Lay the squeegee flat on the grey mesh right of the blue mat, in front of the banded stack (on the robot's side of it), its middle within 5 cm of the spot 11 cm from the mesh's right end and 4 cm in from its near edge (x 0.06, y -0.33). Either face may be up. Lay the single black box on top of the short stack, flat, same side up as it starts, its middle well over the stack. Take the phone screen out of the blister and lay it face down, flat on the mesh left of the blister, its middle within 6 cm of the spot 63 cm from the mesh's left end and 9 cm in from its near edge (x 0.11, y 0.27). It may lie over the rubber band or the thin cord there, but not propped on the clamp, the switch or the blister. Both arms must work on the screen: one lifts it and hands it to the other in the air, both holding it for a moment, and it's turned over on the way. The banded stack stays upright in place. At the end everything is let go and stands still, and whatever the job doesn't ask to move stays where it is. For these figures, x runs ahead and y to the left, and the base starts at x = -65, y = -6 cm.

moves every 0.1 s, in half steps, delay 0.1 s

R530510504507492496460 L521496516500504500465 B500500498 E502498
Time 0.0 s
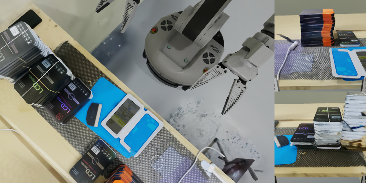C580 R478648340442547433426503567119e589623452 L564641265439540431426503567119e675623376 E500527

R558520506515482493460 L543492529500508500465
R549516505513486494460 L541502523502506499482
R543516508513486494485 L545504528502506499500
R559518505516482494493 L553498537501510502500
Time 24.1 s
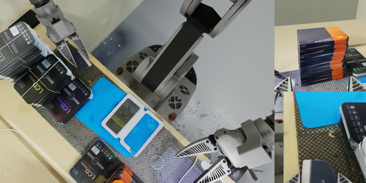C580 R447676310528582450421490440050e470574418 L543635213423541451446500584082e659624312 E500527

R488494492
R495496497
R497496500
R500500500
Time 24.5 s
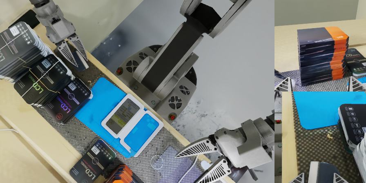C580 R447675310527582449420489440038e469574418 L543635213423541450446500584082e659624312 E500527

hold
hold
R496500501
R496500501
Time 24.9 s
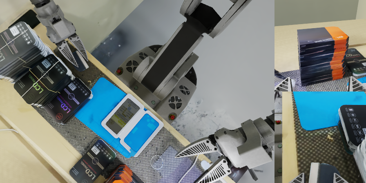C580 R447675310527582449420489441038e470574419 L543635213423541450446500584082e659624312 E500527

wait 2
R498500501500500500521
R498502501500500500521
R500502500500500500511
hold
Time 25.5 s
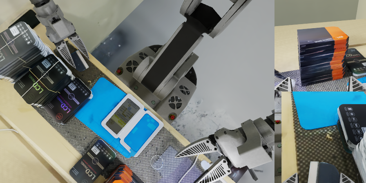C580 R446675310526582449420489441057e470573419 L543635213423541450446500584082e659624312 E500527

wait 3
R508478503
R514456507
R517450496499510498500
R523454480499520498500
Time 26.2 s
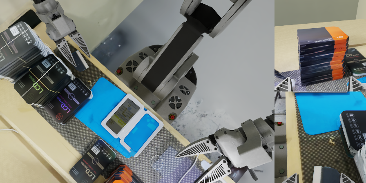C580 R449670310526582448420489441058e470572422 L543635213423541450446500584082e659624312 E500527

R534464466497530497500
R539470456495536497500
R540474455495536497500
R540476455495536497500
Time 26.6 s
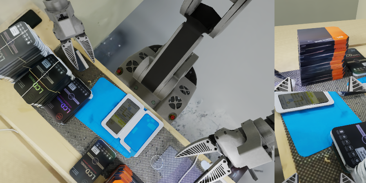C580 R454665304517580443410489457058e472569428 L543635213423541450446500584082e659624312 E500527

R539478450495536497500
R541480449496536495500
R539484445496534495500
R540490442497534497500
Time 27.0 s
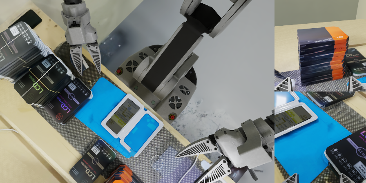C580 R462660292501577436401490487058e471569427 L543635213423541450446500584082e659624312 E500527

R537496439497530497500
R539498432497526497500
R533498434497522497500e482504431
R529500430496520498500e487506427
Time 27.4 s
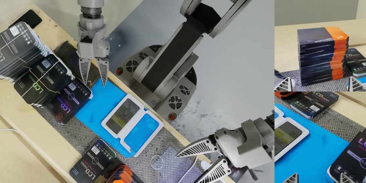C580 R466659282489576436401491508058e468570418 L543635213423541450446500584082e659624312 E500527

R521498424496520498500
R524500421495522497500
R524504421495522497500
R525508422496522495500
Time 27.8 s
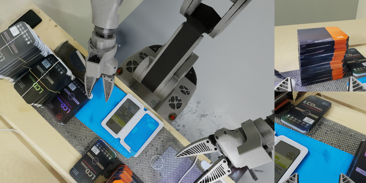C580 R469659269479575437403492524058e467572403 L543635213423541450446500584082e659624312 E500527

R524510421496522495500
R524508421496522495500
R525510422496522495500
R524508421496522495500
